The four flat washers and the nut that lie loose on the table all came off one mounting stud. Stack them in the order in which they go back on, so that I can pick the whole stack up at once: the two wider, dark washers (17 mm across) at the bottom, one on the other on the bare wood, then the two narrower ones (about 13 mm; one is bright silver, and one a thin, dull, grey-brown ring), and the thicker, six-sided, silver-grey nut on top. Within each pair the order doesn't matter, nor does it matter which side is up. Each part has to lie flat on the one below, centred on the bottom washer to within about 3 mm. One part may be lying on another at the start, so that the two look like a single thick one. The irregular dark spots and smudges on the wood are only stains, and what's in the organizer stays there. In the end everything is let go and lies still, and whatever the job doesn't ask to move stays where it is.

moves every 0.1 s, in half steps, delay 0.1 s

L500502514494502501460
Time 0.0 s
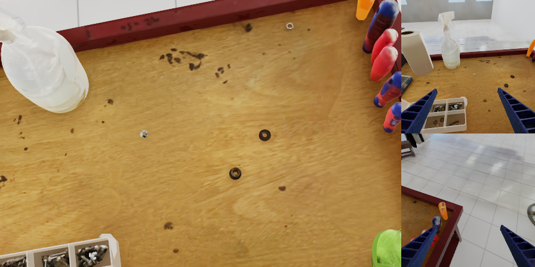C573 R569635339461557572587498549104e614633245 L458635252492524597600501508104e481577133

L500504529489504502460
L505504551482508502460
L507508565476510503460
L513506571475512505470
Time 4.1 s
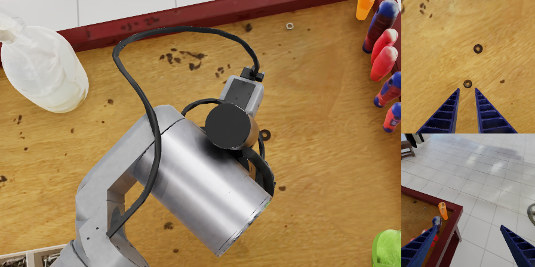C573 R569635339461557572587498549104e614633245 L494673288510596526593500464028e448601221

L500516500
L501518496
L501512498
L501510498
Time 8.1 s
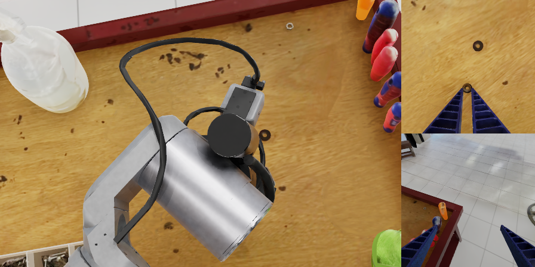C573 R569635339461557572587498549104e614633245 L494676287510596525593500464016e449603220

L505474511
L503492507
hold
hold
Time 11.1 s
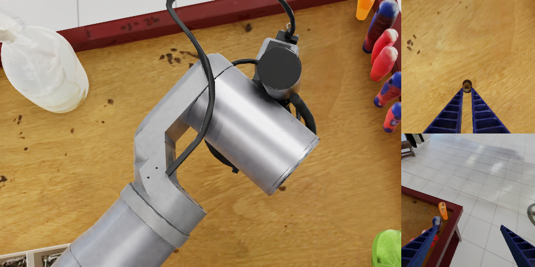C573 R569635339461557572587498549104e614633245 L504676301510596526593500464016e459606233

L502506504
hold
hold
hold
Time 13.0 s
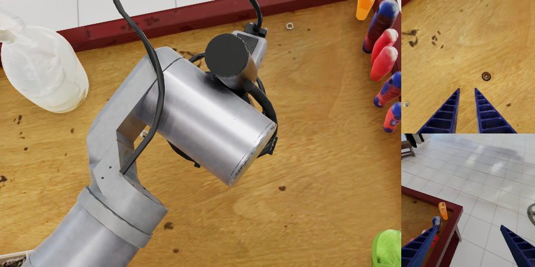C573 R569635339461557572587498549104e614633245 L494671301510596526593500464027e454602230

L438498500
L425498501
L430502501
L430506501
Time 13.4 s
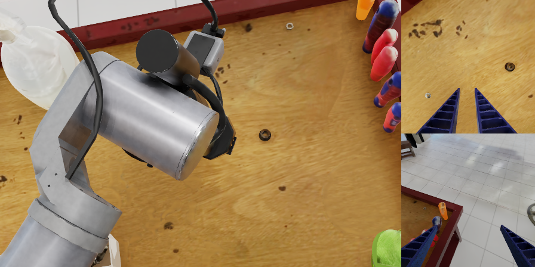C573 R569635339461557572587498549104e614633245 L481671302510596526593500463027e450599226

L444506501
L454506501
L460508500
L461508501
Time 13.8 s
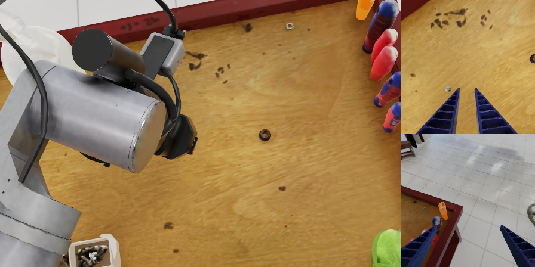C573 R569635339461557572587498549104e614633245 L470672302510596526593500463027e447597224

L476504501
L480506501
L483508501
L484508499
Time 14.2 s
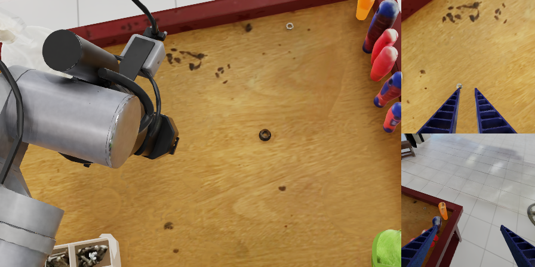C573 R569635339461557572587498549104e614633245 L465673303510596526593500464027e447597223

L487506501
L487506501
L493504500
L497506501
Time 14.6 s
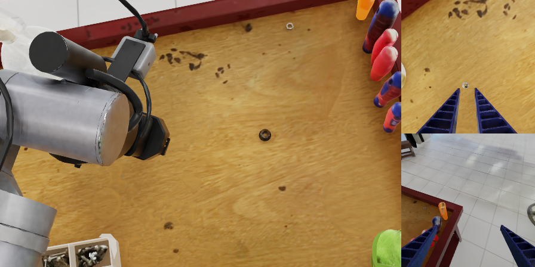C573 R569635339461557572587498549104e614633245 L462674303510596526593500464027e447597223

L497508501
L497510501
L499508502
L500506500
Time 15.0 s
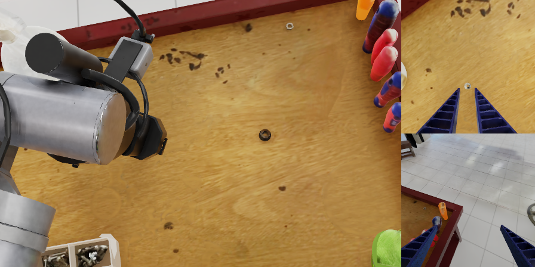C573 R569635339461557572587498549104e614633245 L461675303510596526593500464027e447597223

L503502499
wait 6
L501506498
L501512498
L499510497
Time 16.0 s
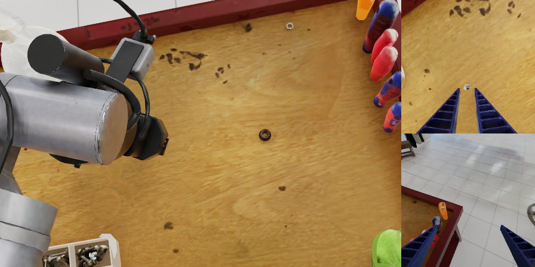C573 R569635339461557572587498549104e614633245 L461677303510596526593500464027e447598223

L498506499
L500504500
L500504500
L498504499500500500484
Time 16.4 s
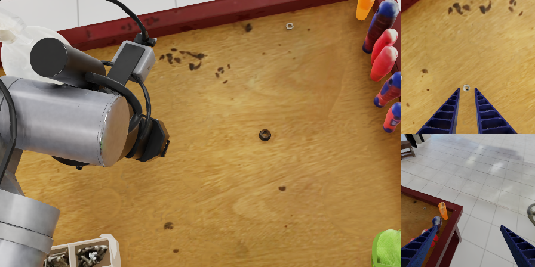C573 R569635339461557572587498549104e614633245 L462677303510596526593500464027e448598223

L498504499500500500484
L499504497499500502491
L499504497
L499504497
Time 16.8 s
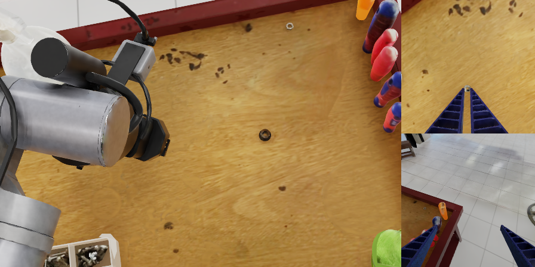C573 R569635339461557572587498549104e614633245 L462677303510596526593500464012e448598223

L499504497
L499504497
L499504497
L499504497
L499504497
L499504497
L499498497
L499490497
L504476498
L509462501
L507472504
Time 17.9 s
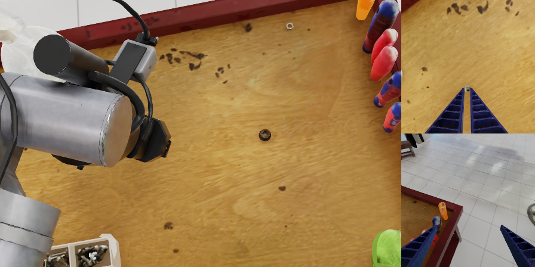C573 R569635339461557572587498549104e614633245 L462675302509596525593500464012e447598223

L502488504
hold
L497496501
L497498501
L497498501
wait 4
L516494501
L532490499
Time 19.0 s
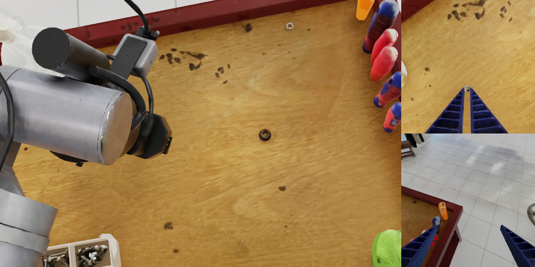C573 R569635339461557572587498549104e614633245 L463672302509596526594500465012e447597223

L555492500
L570496496
L554498498
L552500498
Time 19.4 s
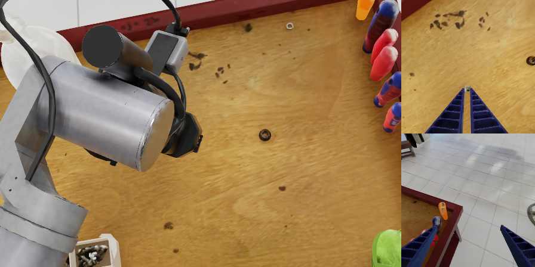C573 R569635339461557572587498549104e614633245 L474671302509596526594500465012e449598225

L563502496
L573502495
L569502497
L568504499
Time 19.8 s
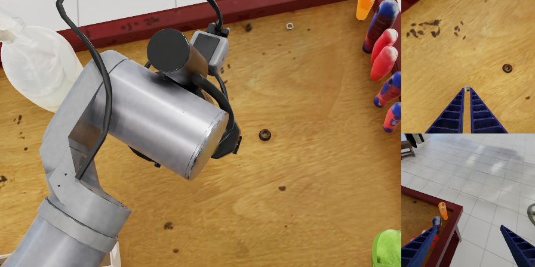C573 R569635339461557572587498549104e614633245 L486671302509596526594500465012e452601228

L553504499
L543506497
L539508499
L537508498
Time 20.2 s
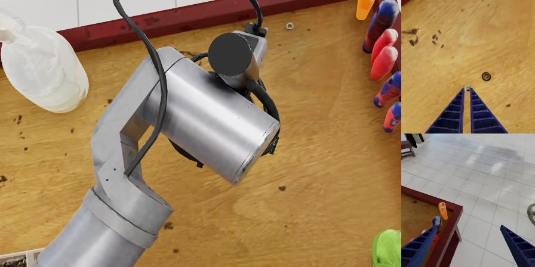C573 R569635339461557572587498549104e614633245 L496672301509596526594500465012e456604231

L524504499
L519504500
L519506500
L517508499
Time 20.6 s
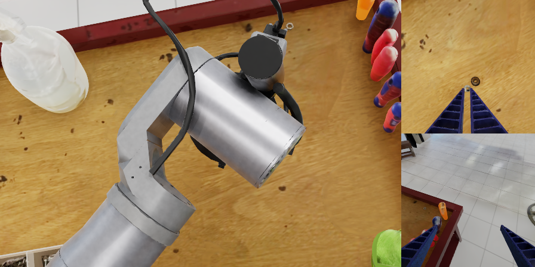C573 R569635339461557572587498549104e614633245 L501673301510596526593500464012e459606232

L513508499
L512506501
L509504501
L506506502
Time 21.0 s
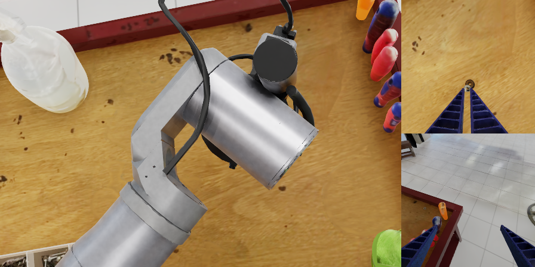C573 R569635339461557572587498549104e614633245 L503674301510596526593500464012e460607233

L506508502
L508508503
L504506501
hold
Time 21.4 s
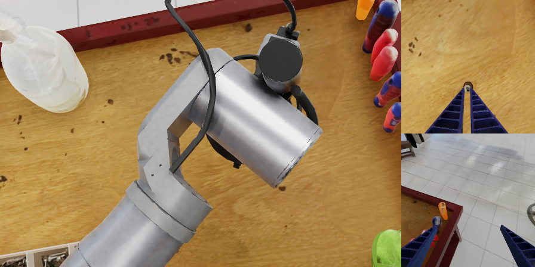C573 R569635339461557572587498549104e614633245 L504675302509596526593500464012e461607234

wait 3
L503502499
L506502499
L504502498
hold
hold
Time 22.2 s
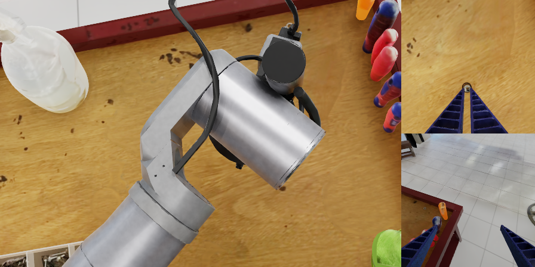C573 R569635339461557572587498549104e614633245 L505676302509596526593500464012e461608234

hold
hold
L497500501
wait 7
L500498500500500500511
L500500500500500500511
L500500500500500500506
hold
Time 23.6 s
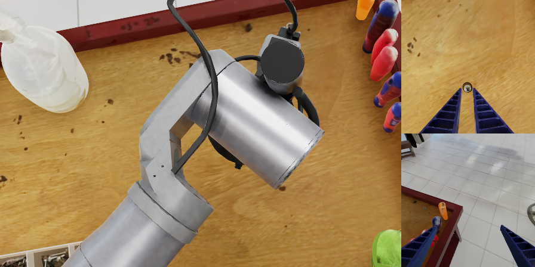C573 R569635339461557572587498549104e614633245 L505676302509596526593500464022e461608234

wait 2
L500492500
L500484500
L503480517501494498500
L508482534504488498500
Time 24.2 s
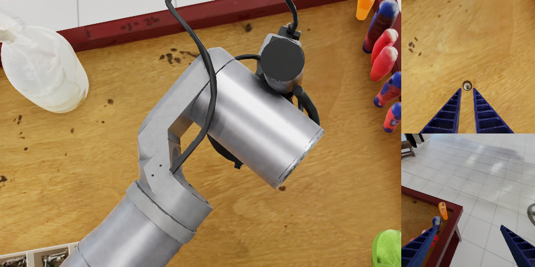C573 R569635339461557572587498549104e614633245 L505674302509596526594500465022e461607234

L515486553507482497500
L519490565508478498500
L515492550506484499500
L515496550506484499500
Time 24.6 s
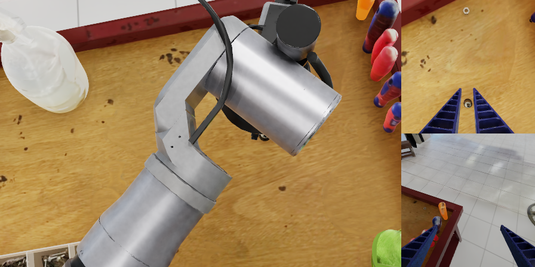C573 R569635339461557572587498549104e614633245 L507672312507595531597500477022e467607240

L515498565508478498500
L521496566508478498500
L516500566507478500500
L518502567509478501500
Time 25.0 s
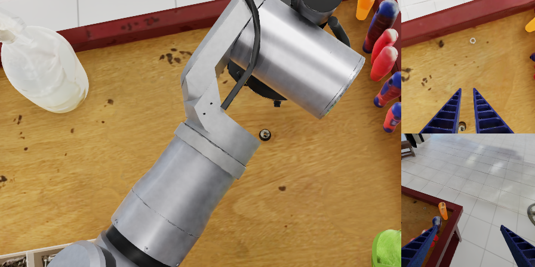C573 R569635339461557572587498549104e614633245 L511671324503593536600500492022e475607246

L514502552507482500500
L510504543504486501500
L507506540504486501500
L510504535504488501500
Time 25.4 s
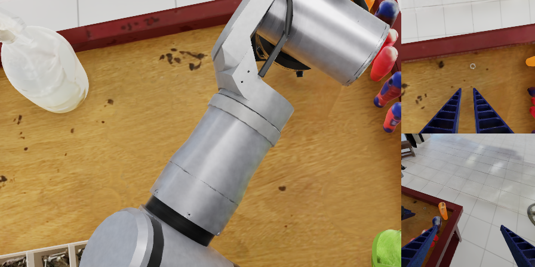C573 R569635339461557572587498549104e614633245 L513672335498591541600500504022e484605252

L505502522503492499500
L505502518503494499500e510484514
L504504519503494499500e509482515
L501504517503496502500
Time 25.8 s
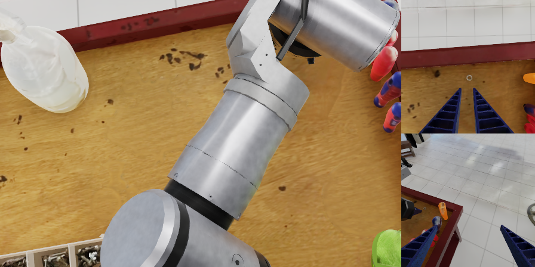C573 R569635339461557572587498549104e614633245 L514674340496590542599499511022e488603254

L504504512
L505504511502496501500
L502500508
L503502507
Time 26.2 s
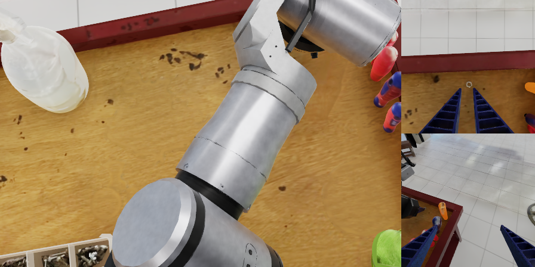C573 R569635339461557572587498549104e614633245 L514675342494590543599500513022e490602256

L503504509502498501500e505486511
L503506509502496501500e507484512
L497502508
hold
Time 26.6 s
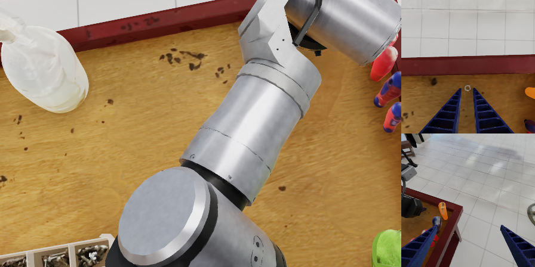C573 R569635339461557572587498549104e614633245 L515676343493590544599500516022e491600257

L504498501
L503498502
hold
hold
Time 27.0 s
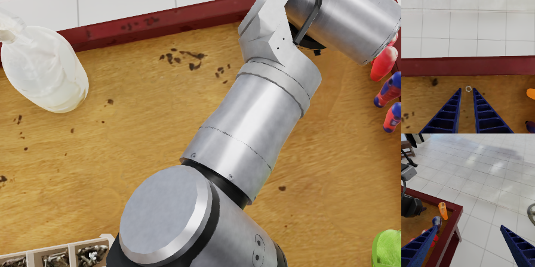C573 R569635339461557572587498549104e614633245 L514676344493590544599500516022e492600257

hold
hold
L502506497
L502514494
L502514494
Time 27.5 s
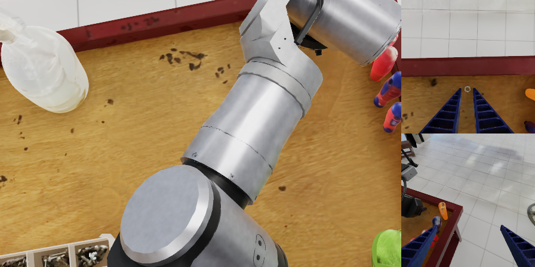C573 R569635339461557572587498549104e614633245 L515676344493589544599500516022e492600257

L501510496
L499506497
L497506498
L497506498500500500484e493492503
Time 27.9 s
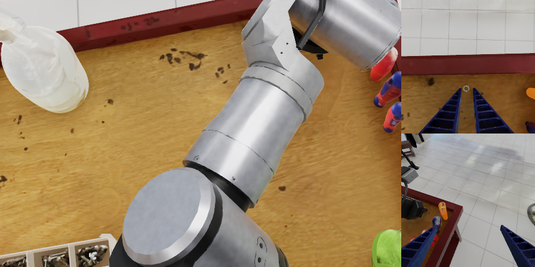C573 R569635339461557572587498549104e614633245 L516677343493589544599500515022e492600257

L498506496498500499484e493492503
L496506495497500501493
L499506494
L499506494
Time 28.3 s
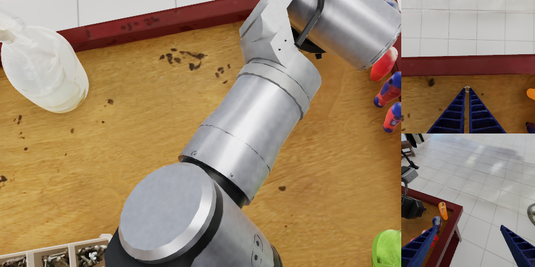C573 R569635339461557572587498549104e614633245 L515677343493589544599500515009e491599258

L499506494
L499500494
L498492496
L496476492
L492462490
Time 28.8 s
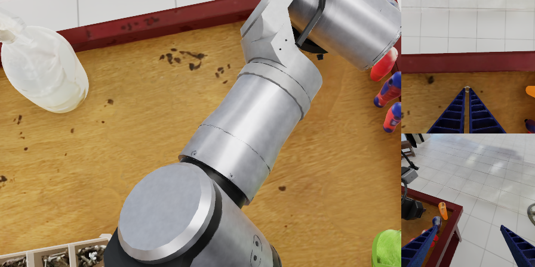C573 R569635339461557572587498549104e614633245 L515676342493590543599500515009e491599258

L498474496
L500492500
L497498501
L496498502
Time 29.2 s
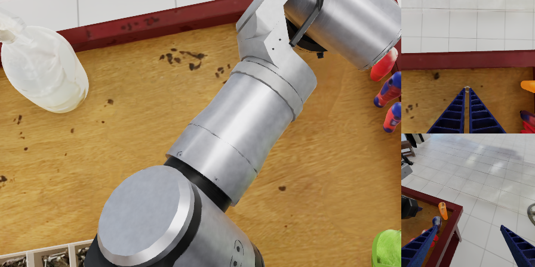C573 R569635339461557572587498549104e614633245 L515673341494590543599500515009e488598257

L495496504
L496496502
L498496503
hold
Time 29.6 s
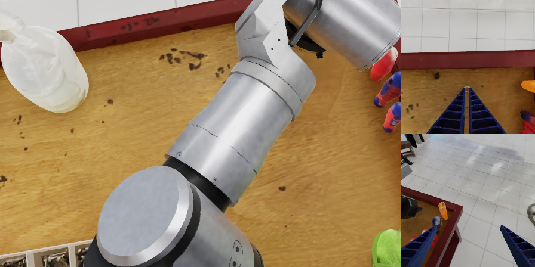C573 R569635339461557572587498549104e614633245 L515672341493590543599500516009e487599257

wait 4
L496496485
L492492468
L488496446
L488498432
L491502451
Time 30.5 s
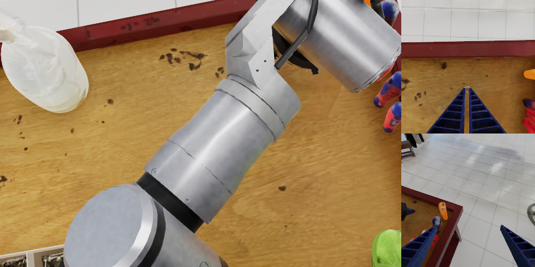C573 R569635339461557572587498549104e614633245 L512670334493590544599500516009e480600253

L493502452
L487502436
L485506432
L489506433
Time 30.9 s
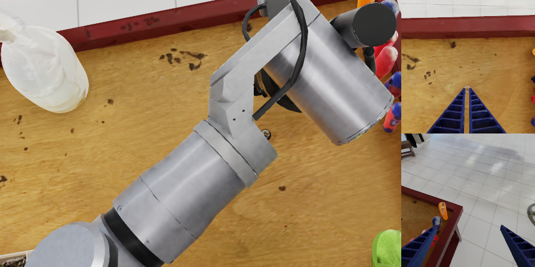C573 R569635339461557572587498549104e614633245 L510670323493590544599500516009e471603247

L486506433
L489508447
L492508458
L492508461
